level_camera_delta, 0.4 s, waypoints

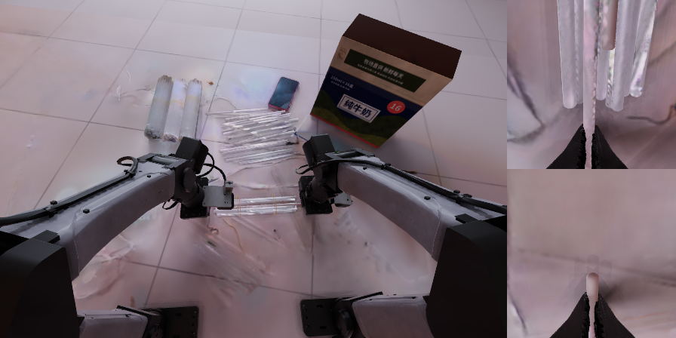R 172 575 158, -1 100 -1, 6 -1 -100, 6. L -124 575 148, 12 99 0, 6 -1 -100, 6. Camera 590, 2 91 42, 100 -3 0

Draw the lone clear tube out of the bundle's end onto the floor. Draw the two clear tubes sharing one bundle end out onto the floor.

R514484499500500500494 L488480498500500500494
